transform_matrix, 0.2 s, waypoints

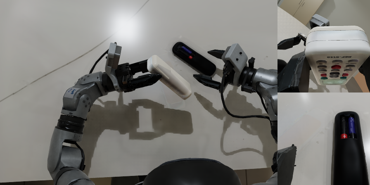R 334 -121 53, 46 76 -45, 81 -57 -14, 79. L 297 16 139, 13 -96 26, -79 6 61, 50. Camera 107 67 733, 22 -1 -97, -4 -100 0
right matrix: 0.365 0.809 0.461 0.334 0.301 -0.571 0.764 -0.121 0.881 -0.140 -0.452 0.053; gripper: 0.079
left matrix: 0.599 -0.790 0.129 0.297 0.286 0.061 -0.956 0.016 0.748 0.610 0.262 0.139; gripper: 0.050

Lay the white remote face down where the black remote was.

right matrix: 0.476 0.829 0.295 0.302 0.086 -0.378 0.922 -0.107 0.875 -0.413 -0.251 0.086; gripper: 0.080
left matrix: 0.599 -0.791 0.128 0.297 0.286 0.061 -0.956 0.016 0.748 0.609 0.262 0.139; gripper: 0.009
